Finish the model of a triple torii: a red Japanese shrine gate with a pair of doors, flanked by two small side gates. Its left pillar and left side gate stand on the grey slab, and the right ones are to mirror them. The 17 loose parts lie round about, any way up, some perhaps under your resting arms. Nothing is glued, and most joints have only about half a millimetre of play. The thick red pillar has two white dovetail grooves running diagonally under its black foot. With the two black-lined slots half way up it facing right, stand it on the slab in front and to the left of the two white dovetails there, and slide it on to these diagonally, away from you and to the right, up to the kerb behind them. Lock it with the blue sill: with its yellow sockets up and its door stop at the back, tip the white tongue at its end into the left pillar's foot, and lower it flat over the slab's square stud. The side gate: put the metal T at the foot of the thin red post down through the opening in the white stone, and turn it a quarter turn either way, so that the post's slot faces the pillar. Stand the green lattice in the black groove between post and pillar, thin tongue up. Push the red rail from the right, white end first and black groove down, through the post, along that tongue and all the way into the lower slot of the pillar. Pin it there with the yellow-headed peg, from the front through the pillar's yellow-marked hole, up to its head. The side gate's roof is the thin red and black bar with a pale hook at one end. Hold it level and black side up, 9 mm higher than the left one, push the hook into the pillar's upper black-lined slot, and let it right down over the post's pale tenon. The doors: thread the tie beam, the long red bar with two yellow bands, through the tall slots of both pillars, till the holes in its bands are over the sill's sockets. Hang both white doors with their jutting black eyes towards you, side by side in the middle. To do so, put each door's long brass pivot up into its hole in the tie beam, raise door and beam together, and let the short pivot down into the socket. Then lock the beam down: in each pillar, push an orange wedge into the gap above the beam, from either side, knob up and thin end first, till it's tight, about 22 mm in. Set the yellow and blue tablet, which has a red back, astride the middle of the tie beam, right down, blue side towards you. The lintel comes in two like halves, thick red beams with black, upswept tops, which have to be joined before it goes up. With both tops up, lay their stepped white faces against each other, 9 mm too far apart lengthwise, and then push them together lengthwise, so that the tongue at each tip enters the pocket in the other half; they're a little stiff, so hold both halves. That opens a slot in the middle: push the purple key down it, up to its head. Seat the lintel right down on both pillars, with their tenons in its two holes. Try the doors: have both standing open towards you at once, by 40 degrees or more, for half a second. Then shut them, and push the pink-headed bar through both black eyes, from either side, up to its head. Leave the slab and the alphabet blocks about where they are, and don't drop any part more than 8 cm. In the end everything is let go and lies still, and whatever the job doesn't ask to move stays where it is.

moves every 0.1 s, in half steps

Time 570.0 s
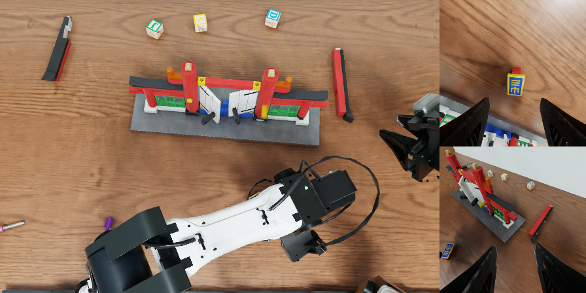C571 R577670318445550568578501563044 L527706287494598521416506446062

L498532501505506522500
L494530501503506518500
L488528498504504515500
L488528498504504515500
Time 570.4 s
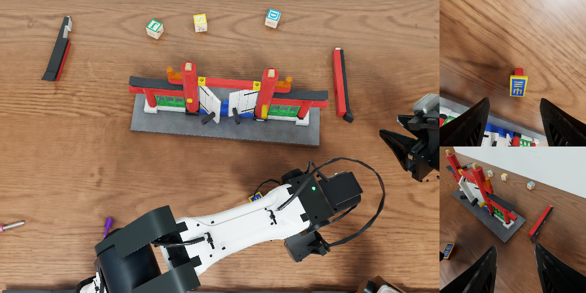C571 R577670318445550568578501563044 L528706287492597522416505447062

L486528497503504516500
L486528497503504516500
L488524498501502513500
L493514499501502508500
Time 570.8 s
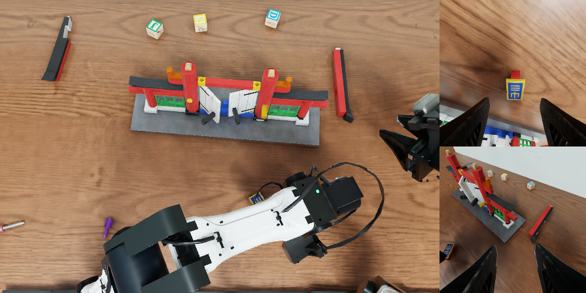C571 R577670318445550568578501563044 L526709287487597523415501448062

L496506500
hold
hold
hold
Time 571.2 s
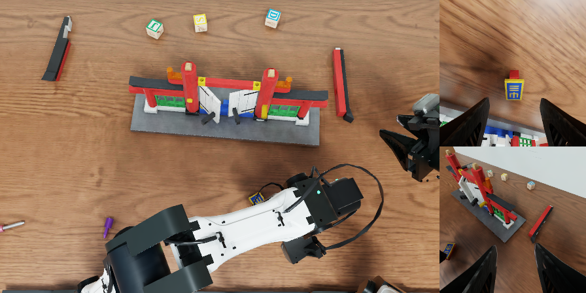C571 R577670318445550568578500563044 L526710287486596523415500448062

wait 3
L498512505
L498526510499498498500
L494536511
L485542506
L476542506
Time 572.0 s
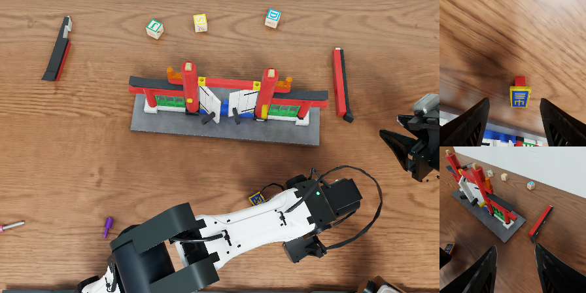C571 R577670318445550568578500563044 L528714288488596524414502449062

L476534506
L479530507
L481528506
L480530504
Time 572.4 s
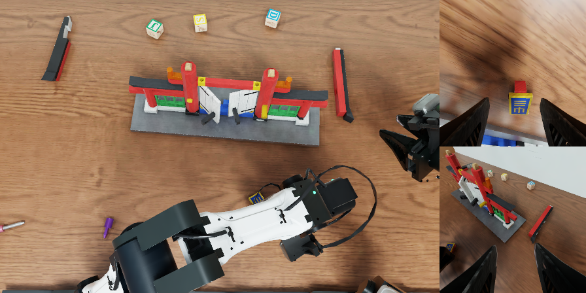C571 R577670318445550568578500563044 L527717288488596524414502449062

L480526504
L480524504
L480524504
L482522503
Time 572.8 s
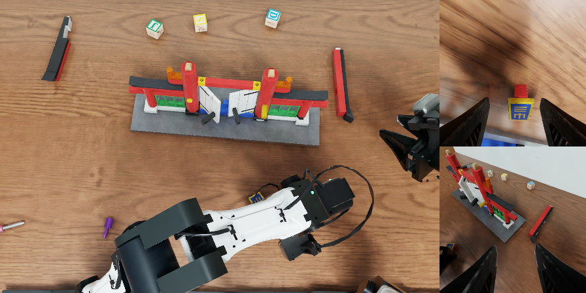C571 R577670318445550568578500563044 L527719289488596524414502449062

L481518502
L483514501
L483512501
L483512501
L483512501
